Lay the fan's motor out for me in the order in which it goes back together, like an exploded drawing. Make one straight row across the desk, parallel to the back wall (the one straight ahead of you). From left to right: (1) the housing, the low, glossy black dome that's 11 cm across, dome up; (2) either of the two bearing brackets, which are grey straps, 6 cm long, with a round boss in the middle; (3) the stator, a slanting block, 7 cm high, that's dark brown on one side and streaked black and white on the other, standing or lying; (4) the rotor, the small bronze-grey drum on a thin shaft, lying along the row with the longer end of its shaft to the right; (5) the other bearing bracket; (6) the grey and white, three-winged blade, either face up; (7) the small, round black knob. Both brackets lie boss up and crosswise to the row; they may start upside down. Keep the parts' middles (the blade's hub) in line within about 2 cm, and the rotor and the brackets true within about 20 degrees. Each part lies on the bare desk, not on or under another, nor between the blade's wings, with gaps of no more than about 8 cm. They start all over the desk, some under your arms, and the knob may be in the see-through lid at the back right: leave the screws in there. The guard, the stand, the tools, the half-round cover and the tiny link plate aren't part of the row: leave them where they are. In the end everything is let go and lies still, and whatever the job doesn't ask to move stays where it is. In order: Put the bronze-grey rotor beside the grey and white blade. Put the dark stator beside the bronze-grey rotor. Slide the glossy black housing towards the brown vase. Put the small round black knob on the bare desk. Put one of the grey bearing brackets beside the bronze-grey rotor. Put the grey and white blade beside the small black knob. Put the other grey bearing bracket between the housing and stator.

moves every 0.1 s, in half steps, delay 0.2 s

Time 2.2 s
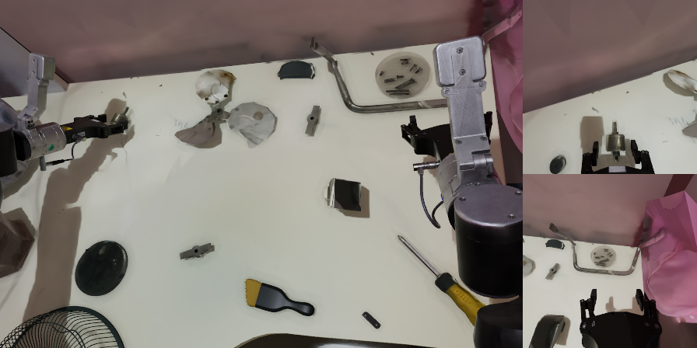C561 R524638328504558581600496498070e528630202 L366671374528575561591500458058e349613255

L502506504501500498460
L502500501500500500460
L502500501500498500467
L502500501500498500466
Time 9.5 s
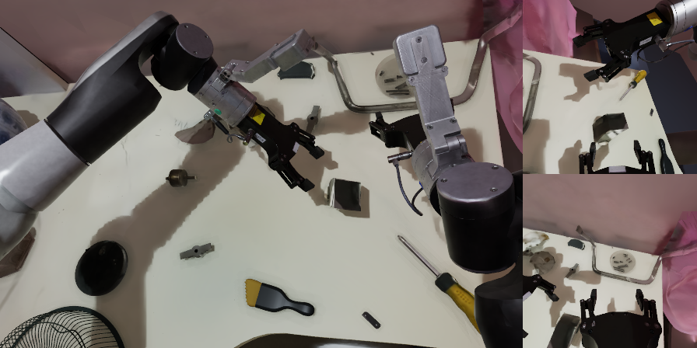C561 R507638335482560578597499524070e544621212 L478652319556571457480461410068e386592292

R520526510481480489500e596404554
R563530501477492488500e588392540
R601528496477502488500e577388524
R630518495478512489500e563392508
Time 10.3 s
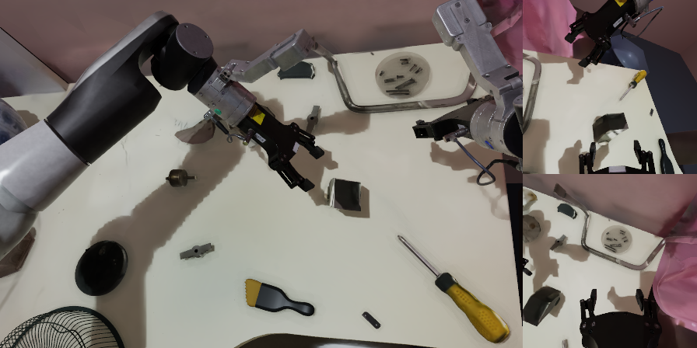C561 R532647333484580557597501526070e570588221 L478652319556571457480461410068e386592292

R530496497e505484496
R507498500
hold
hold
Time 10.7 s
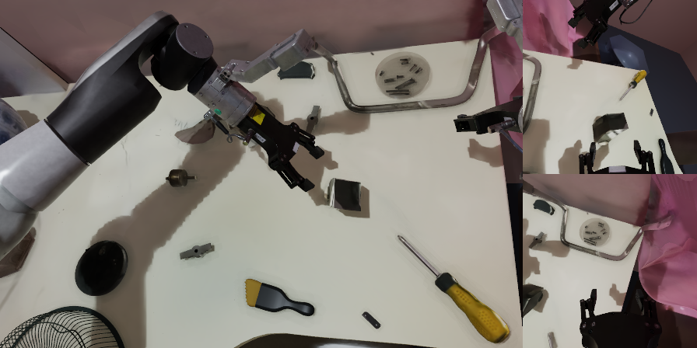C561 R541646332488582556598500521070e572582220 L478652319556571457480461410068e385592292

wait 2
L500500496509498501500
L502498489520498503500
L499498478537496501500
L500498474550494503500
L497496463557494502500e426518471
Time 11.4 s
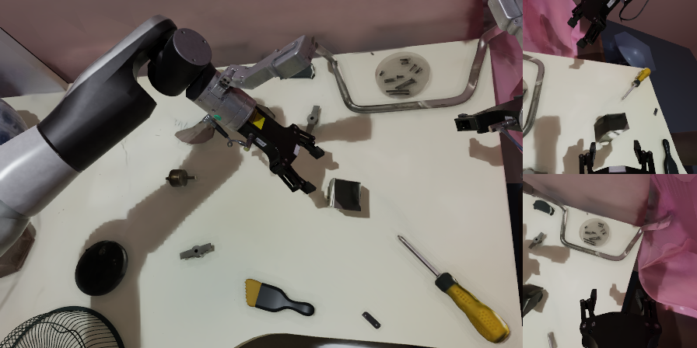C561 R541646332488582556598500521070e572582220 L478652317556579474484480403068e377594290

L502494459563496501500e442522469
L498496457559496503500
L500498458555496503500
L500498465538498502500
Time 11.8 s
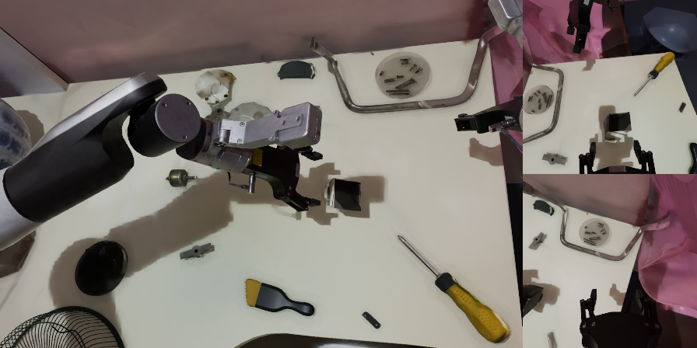C561 R541646332488582556598500521070e572582220 L478651313555583510488519403068e368598285

L500500469525500501500
L500500488513498501500
L501502491
hold
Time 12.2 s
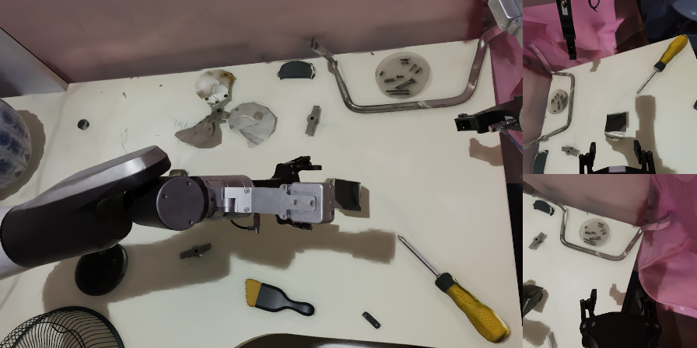C561 R541646332488582556598500521070e572582220 L478651308553580528490539408068e366602281

hold
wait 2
L513516506
L524534510500498500500
L534558516
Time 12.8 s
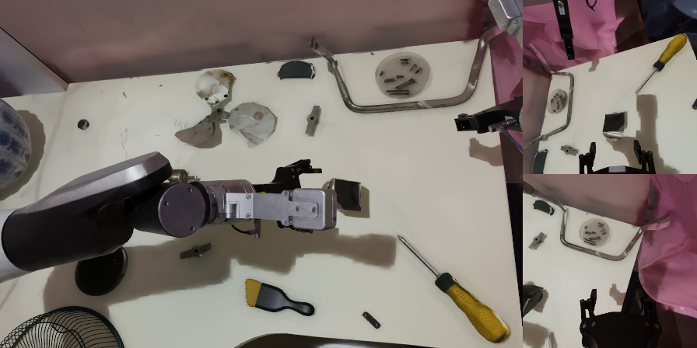C561 R541646332488582556598500521070e572582220 L480652309553580529490540409068e369604281

L542570519498496499500
L533558515
L524540507
L512520507500500500460
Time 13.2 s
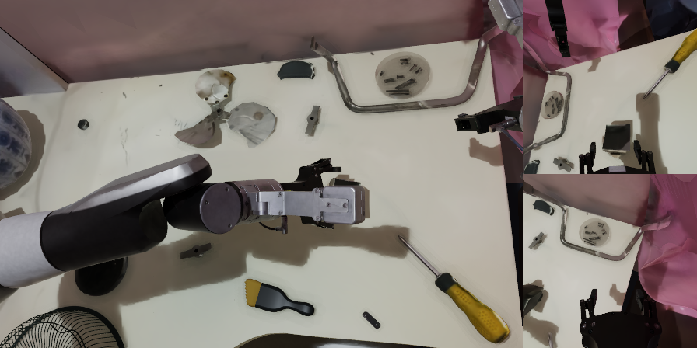C561 R541646332488582556598500521070e572582220 L487663312553579529492539408068e374608280

L503508502500500500460
L499502502500500500460
L497502501499500502460
L497502501499500502460
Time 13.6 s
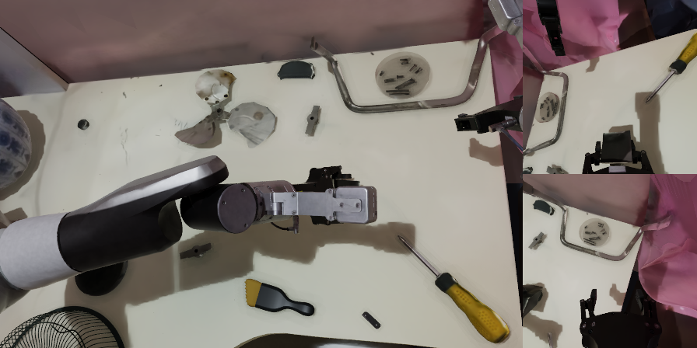C561 R541646332488582556598500521070e572582220 L488665312553579529492539408050e376609280

L497502501500500500460
L496488500
L494472499
L497460498
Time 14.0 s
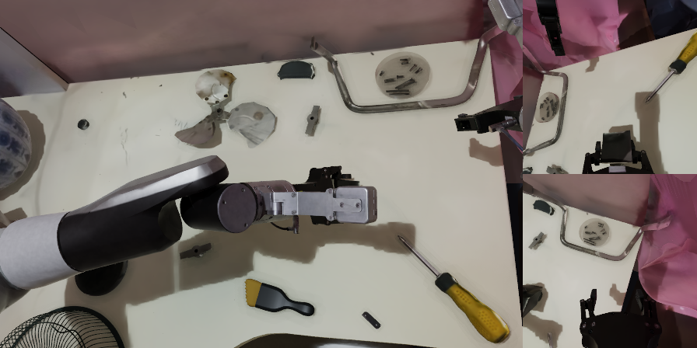C561 R541646332488582556598500521070e572582220 L488665312553580529492539408049e376608280

L501450503
L501466503
L502482504
L503492502
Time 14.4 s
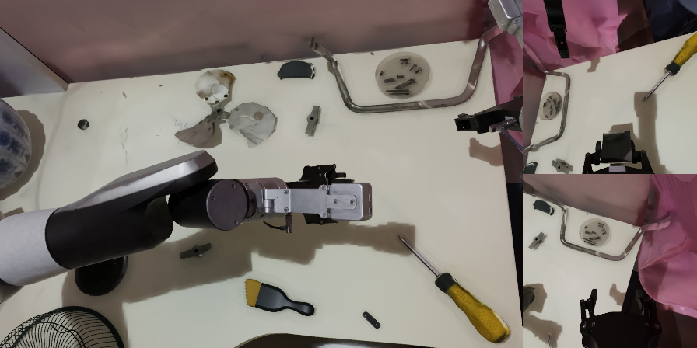C561 R541646332488582556598500521070e572582220 L486659311553580529492538408049e375607281

L503492502
L503492502
L503492502
L502496501
L502498501
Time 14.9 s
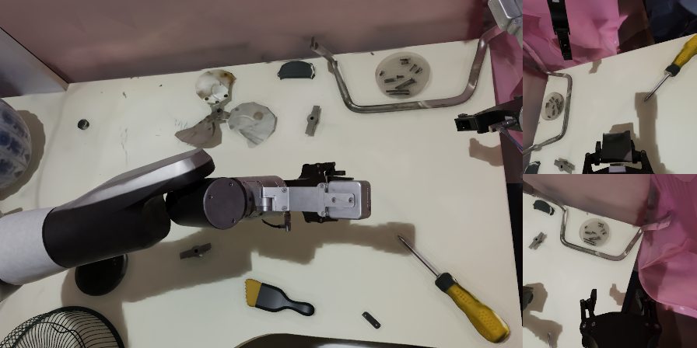C561 R541646332488582556598500521070e572582220 L487658312553580529492539408049e375607281

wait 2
L493480503
L486462503
L447458514
L412466521
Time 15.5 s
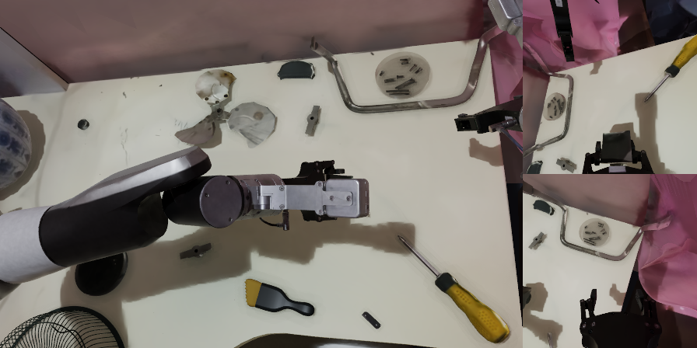C561 R541646332488582556598500521070e572582220 L486654312553580529492539408049e371605281

L379484534
L370496533
L362504533
L364504531
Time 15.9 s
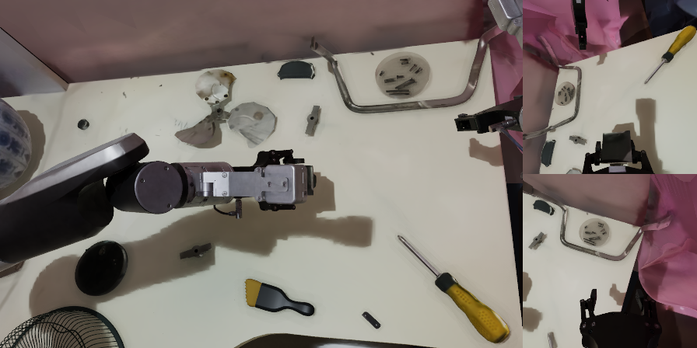C561 R541646332488582556598500521070e572582220 L465650317554579529491539409049e355597278

L365504530
L364504531
L362506530
L361506532
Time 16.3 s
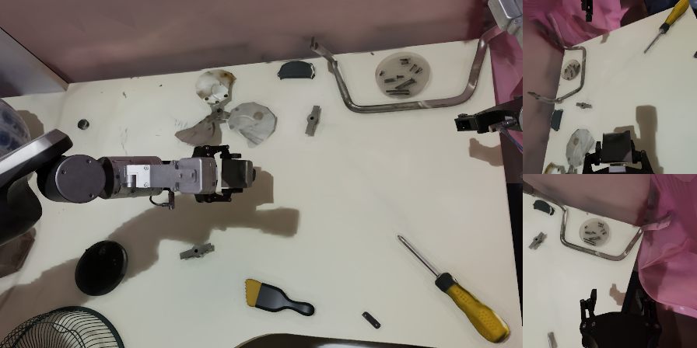C561 R541646332488582556598500521070e572582220 L439649322555579529491540409049e336587266

L358508533498496503490
L360506534
L360506534
L361504532
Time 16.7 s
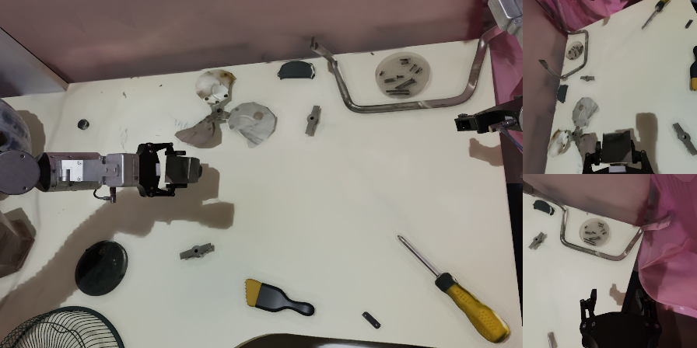C561 R541646332488582556598500521070e572582220 L410650329554579528490539409049e325575254

L366522531
L372538529
L421562515
L466578505
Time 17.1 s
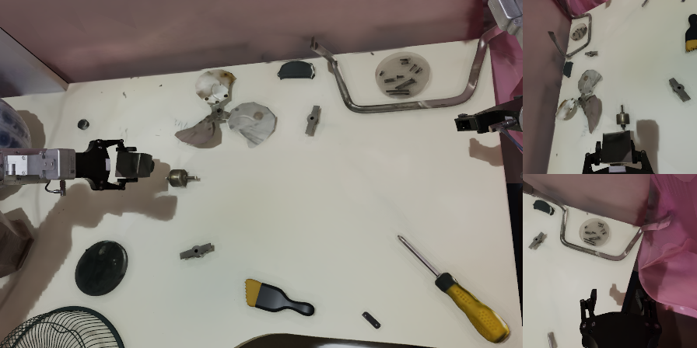C561 R541646332488582556598500521070e572582220 L388653335554579529491540409049e322572250

L500564496e509536508
L500544496498498499460e506530501
L497522498498498499523
L498512496497498501523
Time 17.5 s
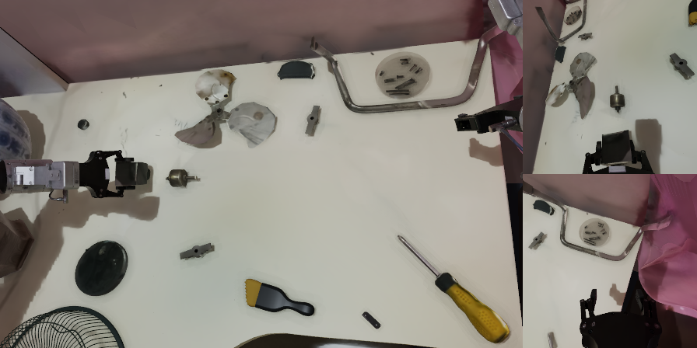C561 R541646332488582556598500521070e572582220 L384664336554579530492540409048e323576251

L494510494498498503519
L496508495499500502505
L496508495
L493508496
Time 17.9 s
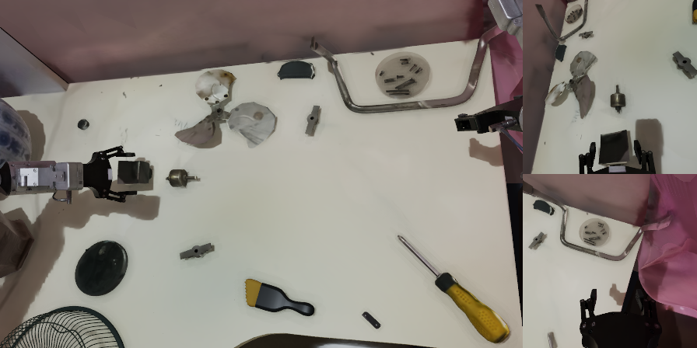C561 R541646332488582556598500521070e572582220 L385664336553579530492540409068e323577251

L496506495
L497504498
L497502498
hold
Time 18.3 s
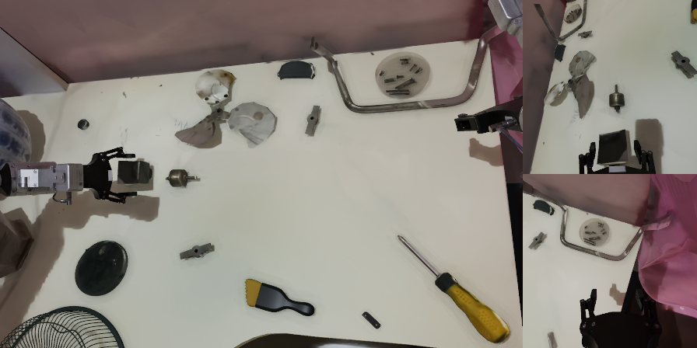C561 R541646332488582556598500521070e572582220 L384665335553579530492540409068e323577250

hold
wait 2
L491488495
L483474490
L469444481
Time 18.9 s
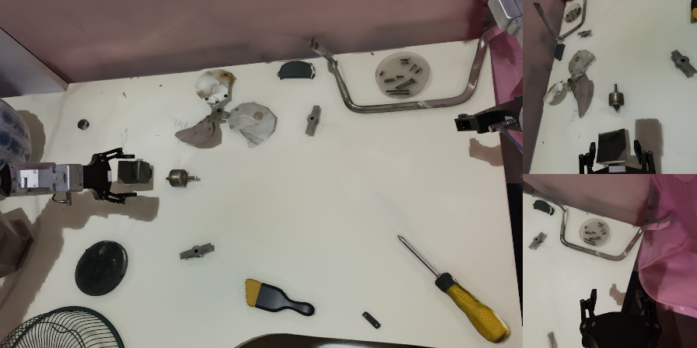C561 R541646332488582556598500521070e572582220 L382664335553580529492539408068e322574248

L462420477
L456448442491520515500
L457486406482540529500
L463506395480546532500
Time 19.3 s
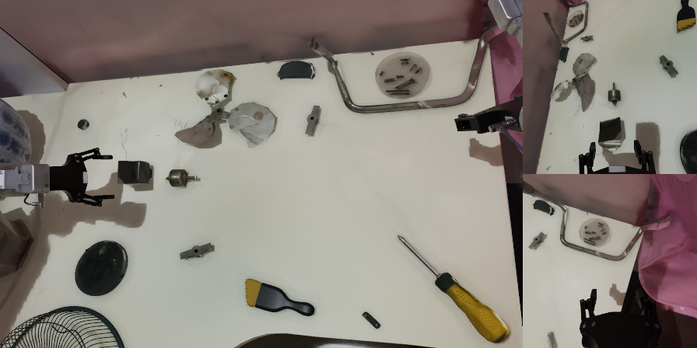C561 R541646332488582556598500521070e572582220 L375654327551583523485535408068e320567244

L465514392480548532500
L472516401479546530500
L473516406481542528500
L482510433486530519500
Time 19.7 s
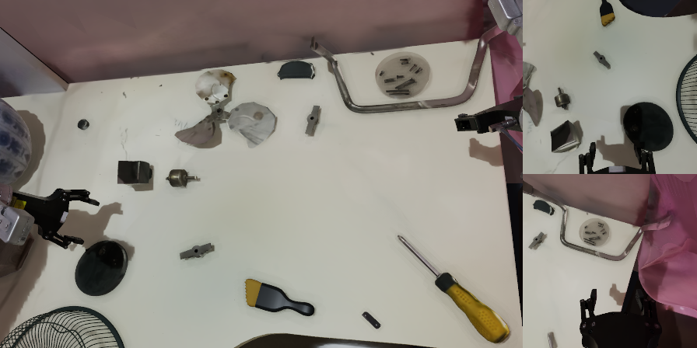C561 R541646332488582556598500521070e572582220 L367657304532595494448512415068e319563241

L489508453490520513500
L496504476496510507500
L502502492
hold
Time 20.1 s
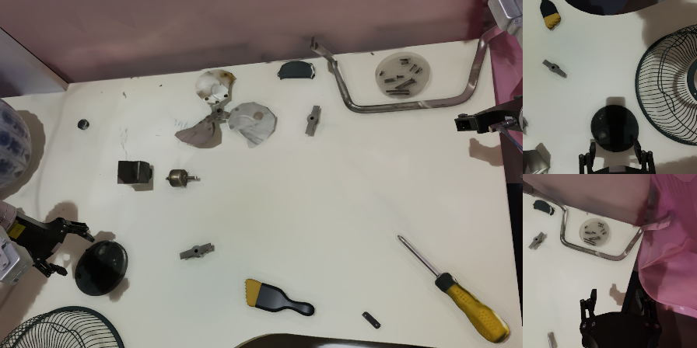C561 R541646332488582556598500521070e572582220 L364659294520597483435500424068e319563241

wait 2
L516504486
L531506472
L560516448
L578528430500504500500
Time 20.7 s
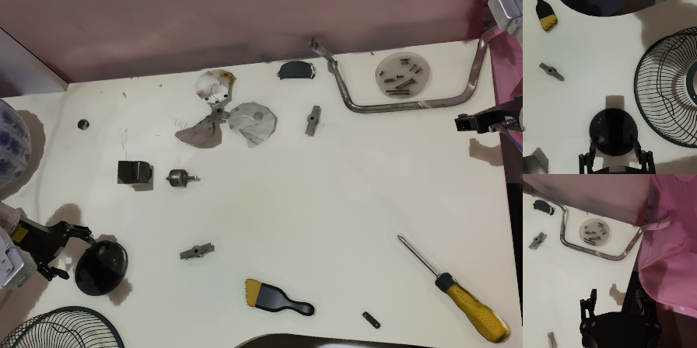C561 R541646332488582556598500521070e572582220 L369660290519597483435500424068e319563241

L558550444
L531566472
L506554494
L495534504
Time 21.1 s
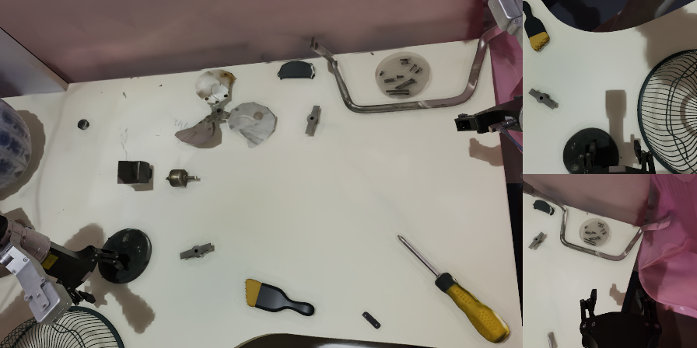C561 R541646332488582556598500521070e572582220 L377669282519597483433500426068e319565241

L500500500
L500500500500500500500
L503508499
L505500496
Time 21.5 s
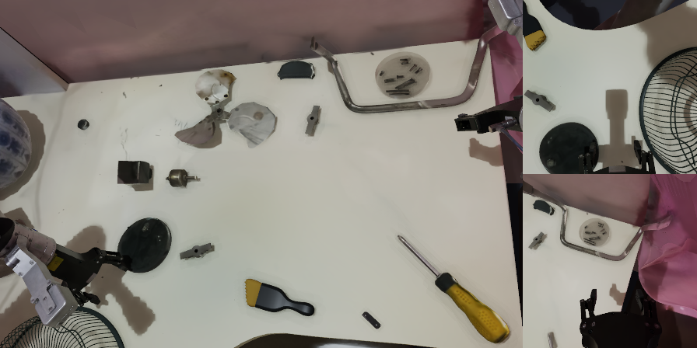C561 R541646332488582556598500521070e572582220 L377669283519597484433501426068e319566242

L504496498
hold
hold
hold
